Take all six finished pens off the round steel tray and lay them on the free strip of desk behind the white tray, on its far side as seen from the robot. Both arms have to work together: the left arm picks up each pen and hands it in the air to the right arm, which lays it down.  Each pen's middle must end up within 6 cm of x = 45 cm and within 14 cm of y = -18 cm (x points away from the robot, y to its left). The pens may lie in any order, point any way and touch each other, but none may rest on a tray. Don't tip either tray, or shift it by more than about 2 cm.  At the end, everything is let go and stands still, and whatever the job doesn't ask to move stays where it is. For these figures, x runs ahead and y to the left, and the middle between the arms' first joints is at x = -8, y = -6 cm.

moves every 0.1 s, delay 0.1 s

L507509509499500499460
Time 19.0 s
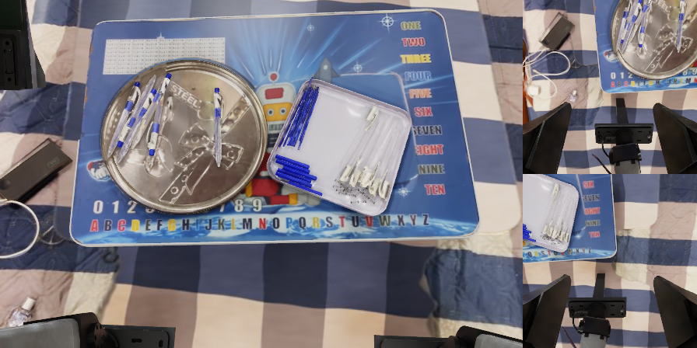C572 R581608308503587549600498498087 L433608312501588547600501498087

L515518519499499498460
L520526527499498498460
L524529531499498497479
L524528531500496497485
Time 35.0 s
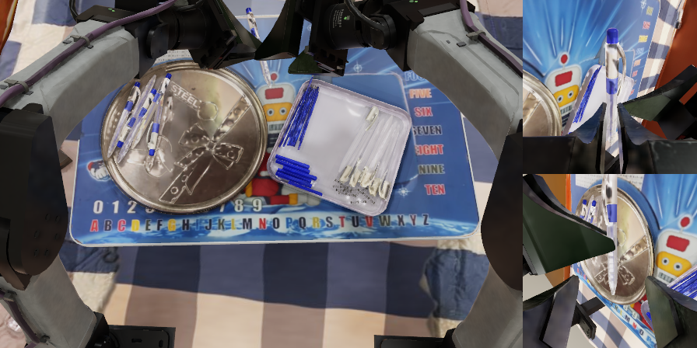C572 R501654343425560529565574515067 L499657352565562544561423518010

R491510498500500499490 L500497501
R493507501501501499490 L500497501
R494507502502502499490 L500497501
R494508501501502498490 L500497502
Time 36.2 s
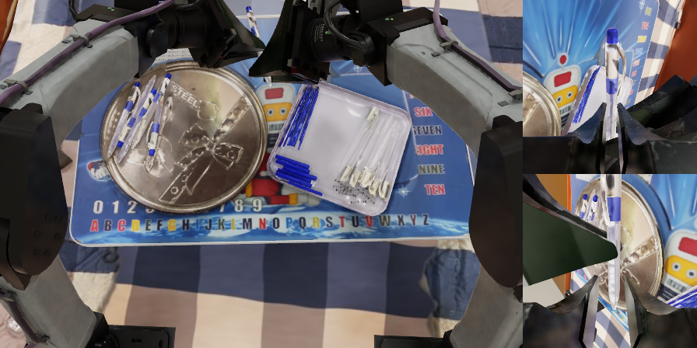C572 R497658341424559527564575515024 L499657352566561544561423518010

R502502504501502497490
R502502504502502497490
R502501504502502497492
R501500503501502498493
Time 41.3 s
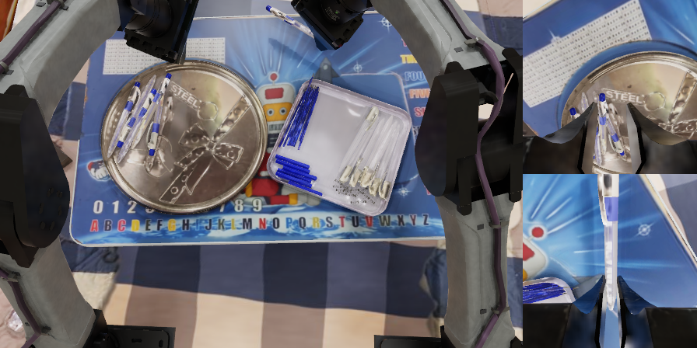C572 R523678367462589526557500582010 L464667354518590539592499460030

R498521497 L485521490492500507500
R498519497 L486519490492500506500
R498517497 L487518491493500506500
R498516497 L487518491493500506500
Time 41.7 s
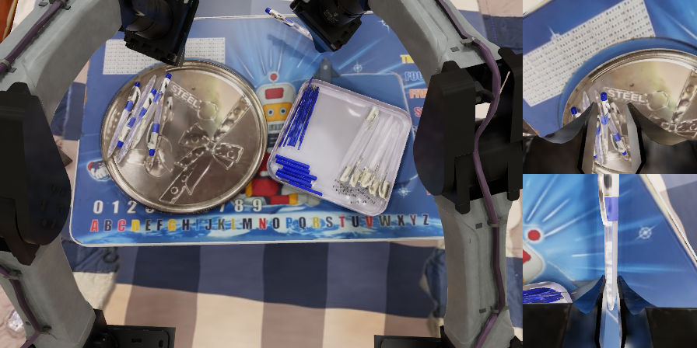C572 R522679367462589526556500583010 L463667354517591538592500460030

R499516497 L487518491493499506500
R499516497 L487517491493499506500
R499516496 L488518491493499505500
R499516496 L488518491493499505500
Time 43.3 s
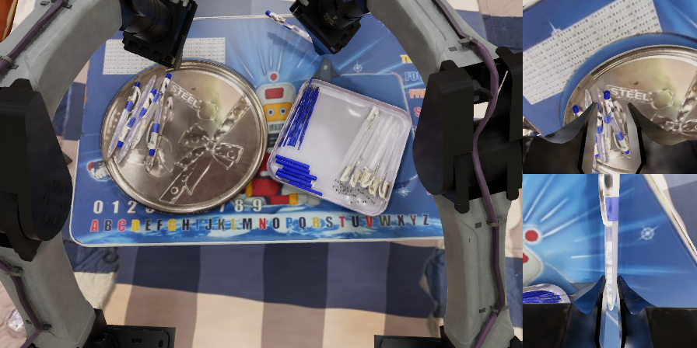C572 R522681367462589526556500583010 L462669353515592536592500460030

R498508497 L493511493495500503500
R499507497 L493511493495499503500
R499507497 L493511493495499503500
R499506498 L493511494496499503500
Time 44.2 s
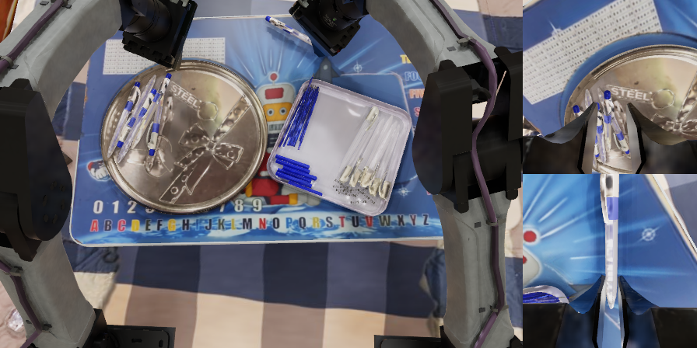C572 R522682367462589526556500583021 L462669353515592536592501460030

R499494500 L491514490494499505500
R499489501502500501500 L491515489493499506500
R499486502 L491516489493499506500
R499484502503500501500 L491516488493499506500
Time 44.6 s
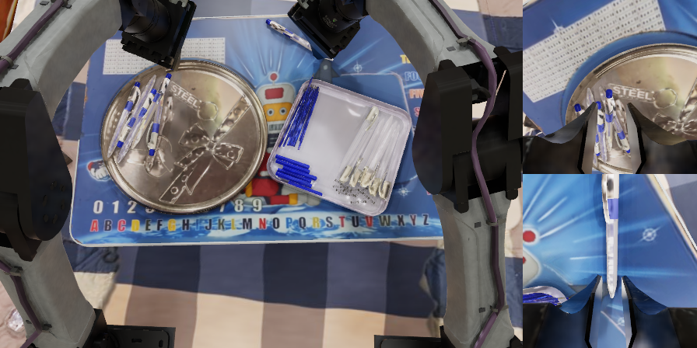C572 R522682366462589525556500583021 L461669353513593535592502460030

R499481503504500501500 L492516488493499506500
R499478503504500501500 L492515488493499506500
R499475504505500502500 L492516487493499506500
R499472504505500502500 L493518487492499505500
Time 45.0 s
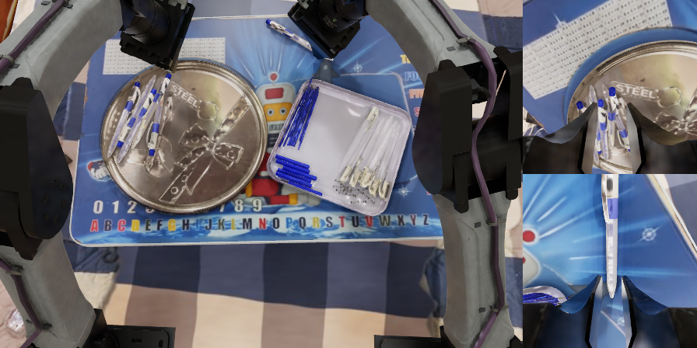C572 R523682366463589526556500583021 L460670352511593534592504461030

R498470505506500502500 L494520487492499505500
R498468505506500502500 L495522487491499504500
R498465505507500502500 L497522489492500503500
R498462505507500502500 L499521491493500502500
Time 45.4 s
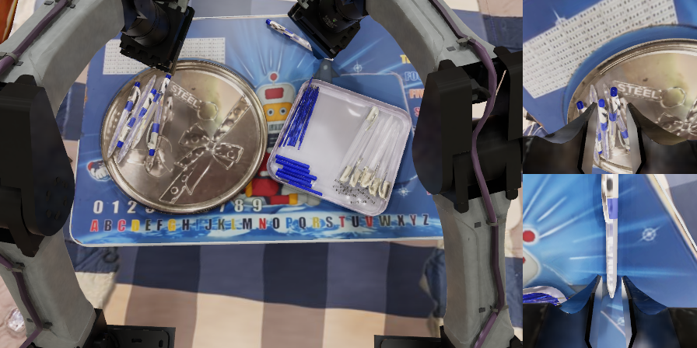C572 R523682366463589526556500583021 L459672352510594532592504461030

R498460506508500503500 L500519492494501501500
R498459506508500503500 L500518492494500502500
R498458506508500503500 L499519492494500502500
R498460505508500503500 L499520492494500502500
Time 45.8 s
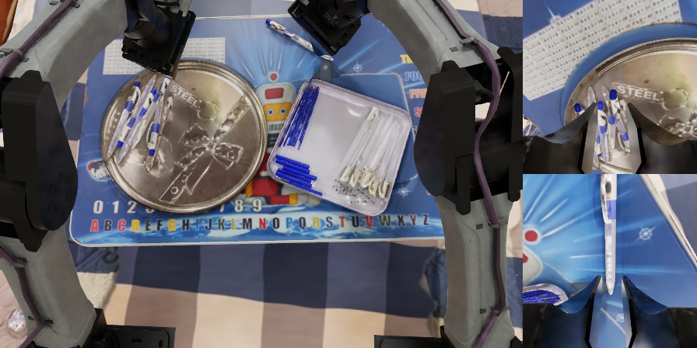C572 R522679367462588527556498583021 L459674351509595530592503461030

R498460505508500503500 L498520492494500502500
R498460505508500503500 L499520492494500502500
R498461504507500503500 L499519492494500502500
R499465504507500502500 L499517492495500502500
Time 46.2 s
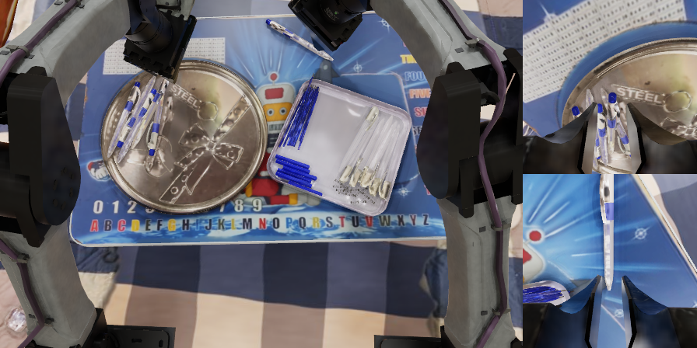C572 R522676368462588529556497583021 L459677351509595528592503461030

R499467503506500502500 L499515493495500502500
R499468503506500502500 L499513493496500501500
R499468503506500502500 L499513493496500501500
R499468503506500502500 L499513493496500501500
R499468503506500502500 L500513493496500501500
R499468503506500502500 L500512493496500501500
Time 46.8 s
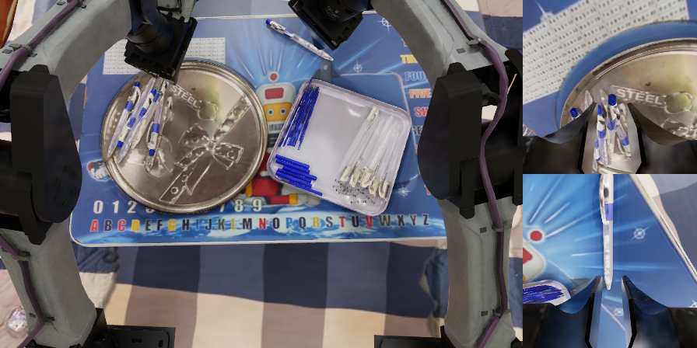C572 R522675368462587530556496583021 L459677351509596528592503461030

R499471503505500502500 L499512493496500501500
R499480502503500502500 L499511494496500501500
R499492500 L499510494496500501500
L500510494496500501500
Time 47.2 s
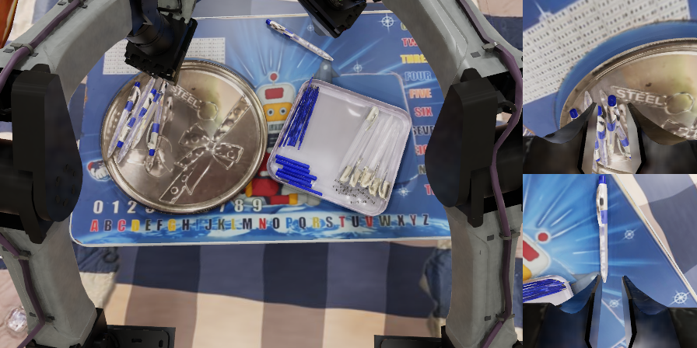C572 R522667369460585535556492582021 L459678351509596527592502461030

R500502498 L500509494497500501500
R500502498 L500508494497500501500
R500502498 L499508494497500501500
R500502498 L499508494497500501500
R500502498 L499508494497500501500
R500502498 L499508494497500501500
R500502498 L499508494497500501500
L499508494497500501500
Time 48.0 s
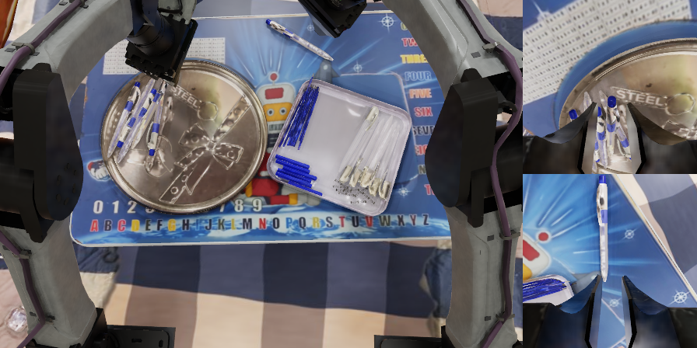C572 R522667369460585534556493582021 L459678350509596527592502461030

L499507494497500501500
L499506495
L499504496
L499503496
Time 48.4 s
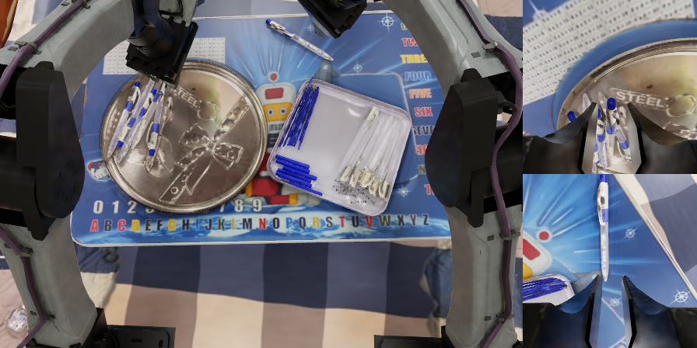C572 R522667369460585534556493582021 L459680350509596526592502461030

L498502496
L499502496
L499502496
R499502500 L499502496
R504489493497503503540 L498502496499500501470
R509477486495505506540 L498502496499500501470
R508478487495505505538 L499502497499500501486
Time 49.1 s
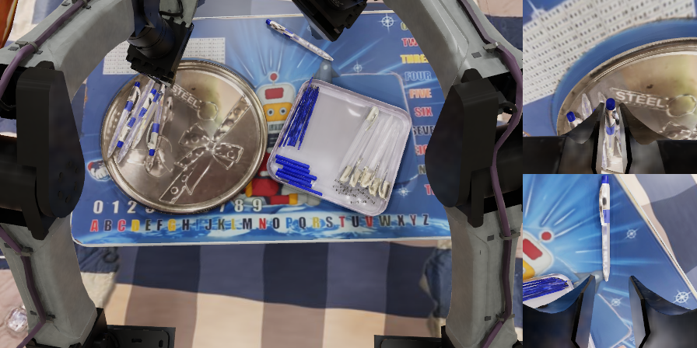C572 R521667367459585532556496582059 L459680349509596525592502461012

R506472484494509509514 L499500498499500501489
R504471482492513513509 L499500499499500501489
R499473477488515516500 L499500499500500501489
R496478472486516517500 L498500499
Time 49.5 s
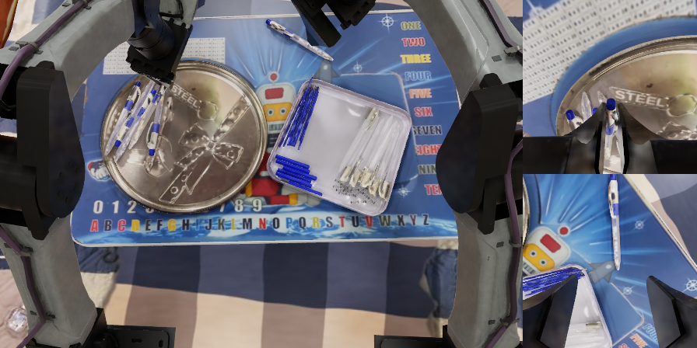C572 R522658364453583532564506577073 L459680349509596525592502461012

R493485468483517518500 L499486499499500500490
R490490466482517518500 L499471499
R488489469483517519500 L501460500498495493490
R488486473485518519500 L503452501498492486490
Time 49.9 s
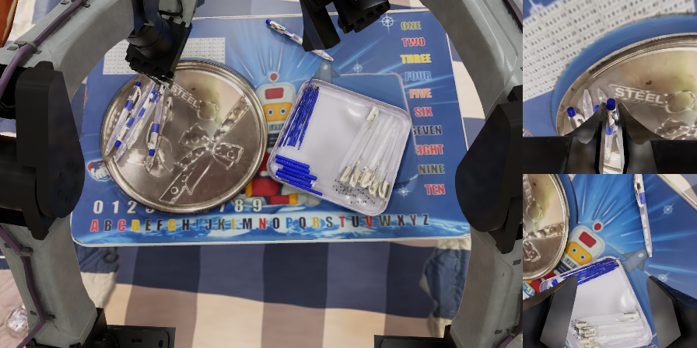C572 R519654353446580525572529563073 L459677350509597524592501461012

R488483478487518520500 L509452499496488480490
R487481481488519520500 L512452496495486477490
R485481483489518520500 L523455496494486476490
R484483483489518520500 L533459496494487475490
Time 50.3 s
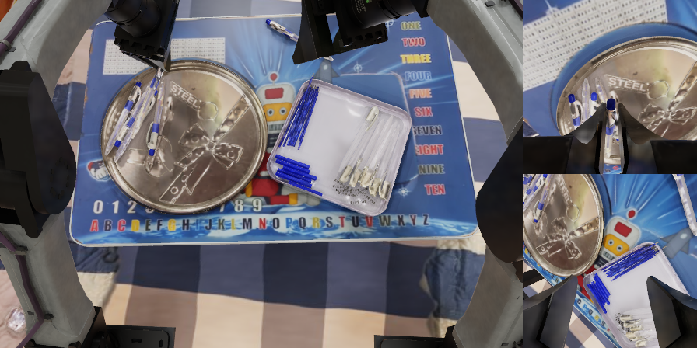C572 R516650344437574523575549544073 L461667351523595523595484473012

R479489488489518520500 L540466497494487474490
R474495493489518521500 L543474497494486474490
R467506504491516519500 L545480498493486474490
R463514511493514516500 L546482500494486474490
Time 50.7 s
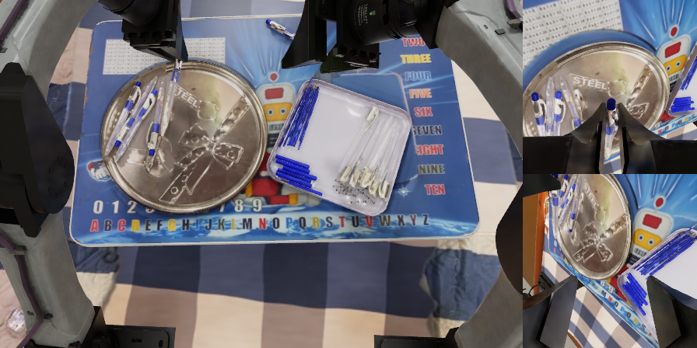C572 R511650340431567526572566522073 L470662351539589522592463488011

R468509512497509512500 L537485502497490479490
R478507510499505508500 L539485503498490479490
R490509508499503505500 L542481506499489478490
R495513506499502503500 L534481506501492482490
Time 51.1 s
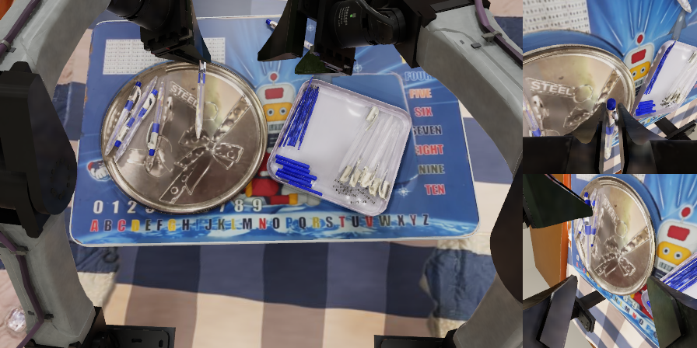C572 R504648342427561530567572516073 L479663350551583521585447503011

R497515504 L535476508502492481490
R497516503 L534473509504492481490
R497517502 L533474508503492481490
R498517501 L527471507505495485490
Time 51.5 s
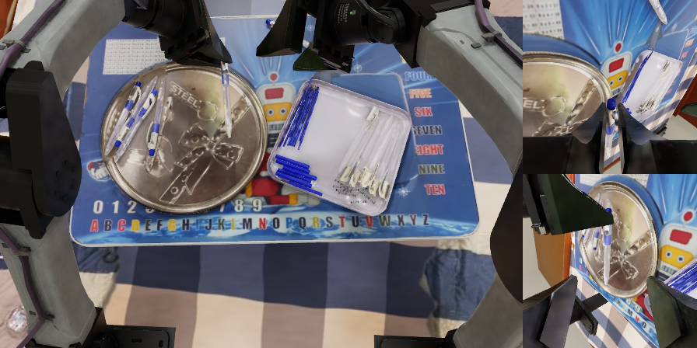C572 R504648342427561531567573516073 L487666351559578522577438514011

R498517501 L525466509507496486490
R498518501 L522465509507497487490
R498518501 L521466506507497487490
R498518501 L520466505507497488490
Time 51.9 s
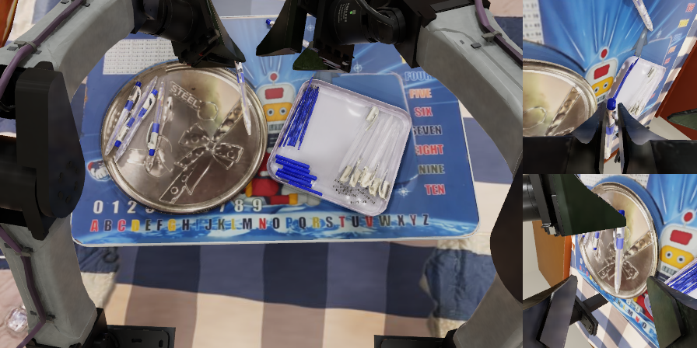C572 R504648342427560531567573516073 L491665352563573525571432519011

R498518501 L520466504507498488490
R498518501 L520464505507498488490
R498516501 L520463506508498488490
R499510501 L517464505508499490490
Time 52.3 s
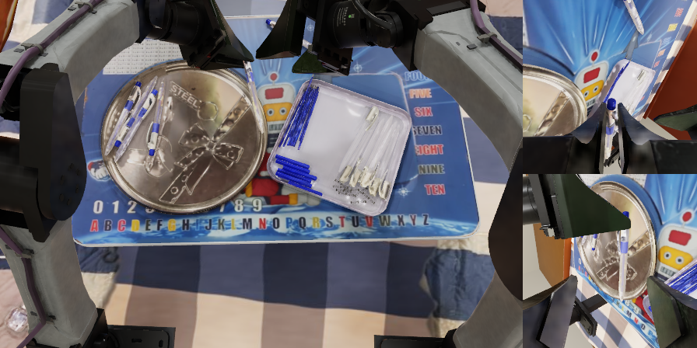C572 R503652342426561530566573514073 L495666352566570527566429523011

R499502501 L514464504508500492490
R499498501 L511464504509501493490
R499498501 L509465503509502494490
L509465502509502494490
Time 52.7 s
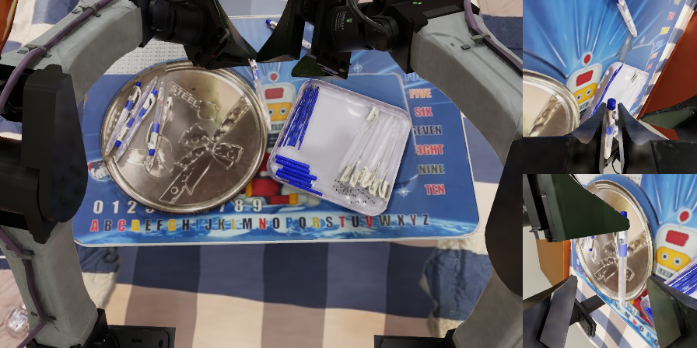C572 R503652342426561530566574514073 L496665353567568528564427524011

L509466502508502494490
L509466502508502494490
L508466501508503494490
L508466502509503494490
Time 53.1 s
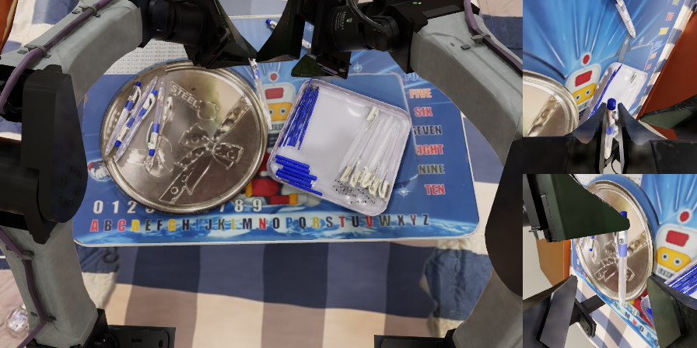C572 R503652343426561530566574514073 L496665353567568528564427525011

L508467502509503495490
L508467502508502495490
L508467502508502495490
L508467502509502495490
L508467502509502495490
L508467502508502495490
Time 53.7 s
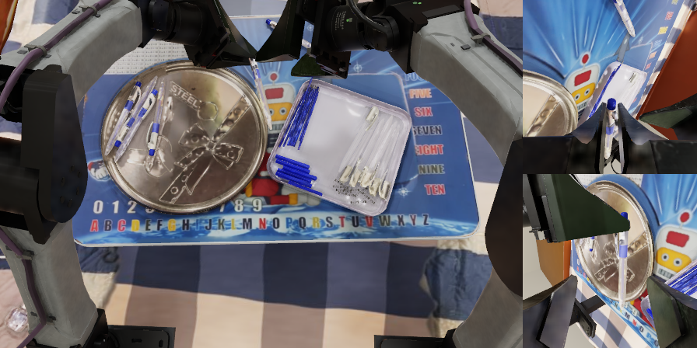C572 R503652343426561530566574514073 L496665353568568528563427524011

L508467502508502495490
L508467502508502495490
L508467502508502495490
L508467502508502495490
L508467502508502495490
L507470502508502495490
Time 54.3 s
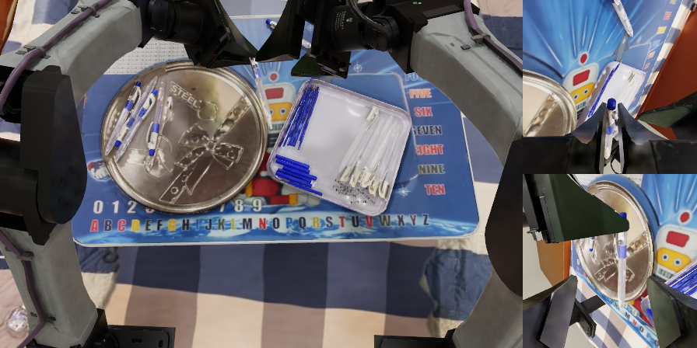C572 R503652343426561530566574514073 L496663353568567529563426524011

L505478502506502496490
L503490501503501498490
hold
hold
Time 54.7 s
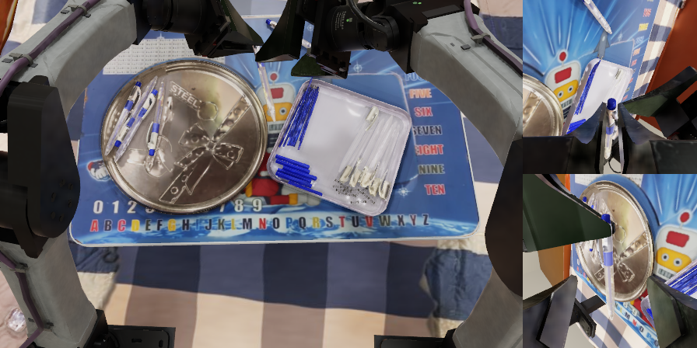C572 R503652343426561530566574514073 L498656354571563532561423518011

hold
R494504499500500500495
R490507498500500500495
R487510497500500500490
R488514497499500499490
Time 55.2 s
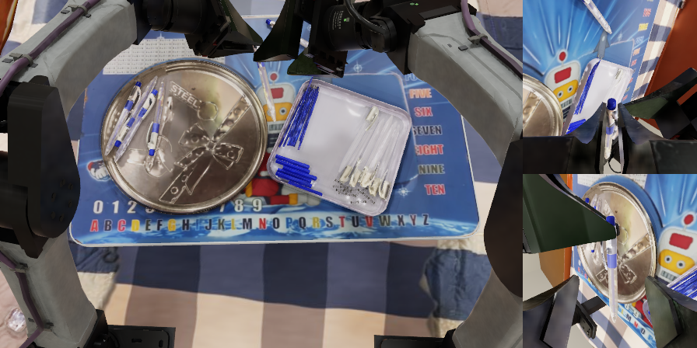C572 R501652342425559530565574516067 L498656354571563532561422518011

R492515498499501498490
R494515500499501498490
R496516501499502498490
R495517501499502497490
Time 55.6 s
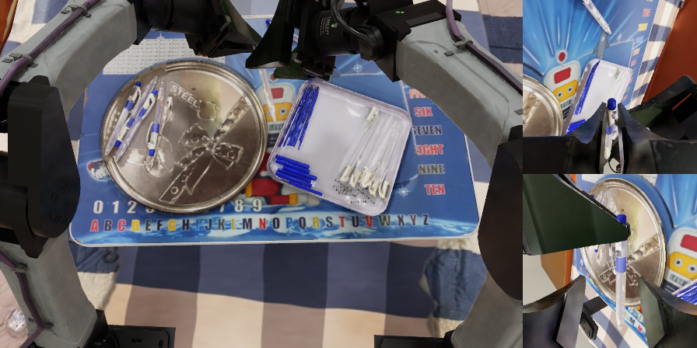C572 R498653341424558529564575517051 L498656354571563532561422518011

R496517501499502497490
R498516501499502497490
R501514502499503497490
R503513502499503496490
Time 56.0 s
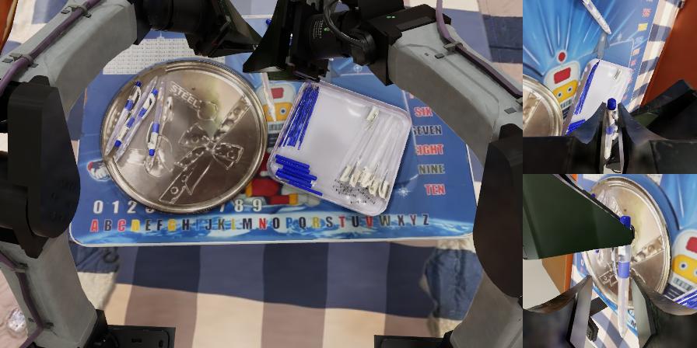C572 R496654341423558528563576517038 L498656354571563532560422518011

R503513502499503496490
R502512502499503497490
R502510502499502497490
R501509501499502498490
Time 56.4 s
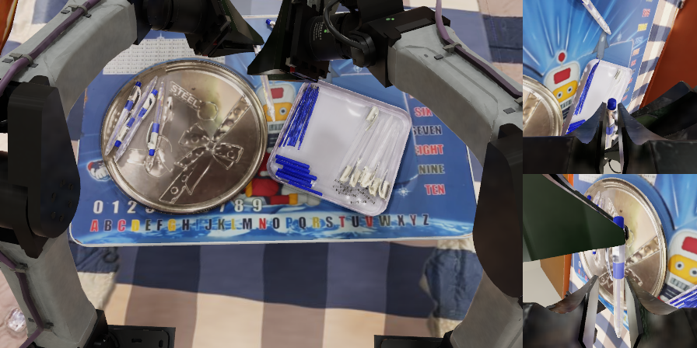C572 R496656341425559529565574516024 L498656354571563532560422517011

R500508501499501498490
R500506501499501499490
R500505501499501499491
R499504500499501499493
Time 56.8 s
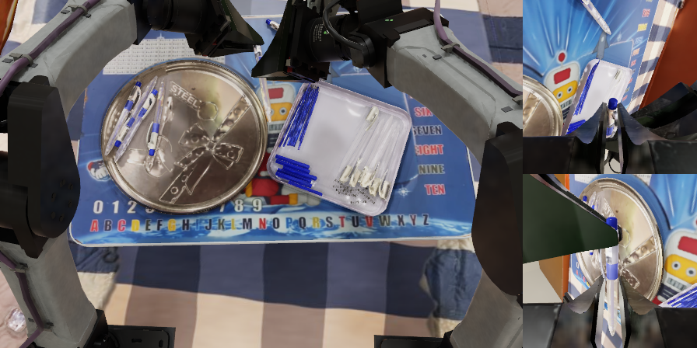C572 R497657341426560529566574515012 L498656354571563532560422518010

R499503500500500500494
R499503500500500500495
R499503500500500500495
R499503500500500500505
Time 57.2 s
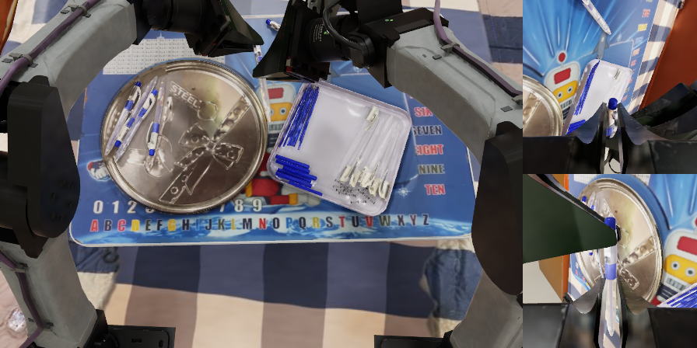C572 R497657341426560529566574515011 L498656354571563532560422518010

R499503500
R499503500
R499503500
R499503500
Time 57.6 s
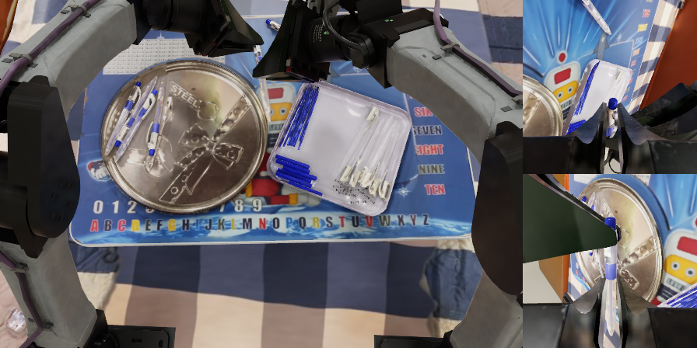C572 R497657341426560530566574515011 L498656354571563532561422518010

R499502500
R499502500
R499502500
R499502500
R499502500
R499502500
R499502500 L500501499500501500528
L501501499500501500528
